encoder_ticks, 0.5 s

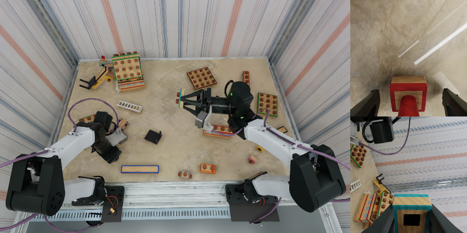R joints 24 75 41 34 -59 -83, 264 -35 282, 13 99 0, 13 -1 99, 31. L joints -9 74 33 -49 1 32, 169 279 17, -1 0 -100, -64 -77 1, 63. Camera -113 -6 845, 49 0 -87, -2 -100 -1
2323,2901,2510,2431,1378,1099,31,1951,2895,2427,1486,2058,2411,63

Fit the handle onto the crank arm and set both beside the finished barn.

2323,2901,2510,2431,1378,1099,0,1951,2899,2427,1497,2058,2416,59
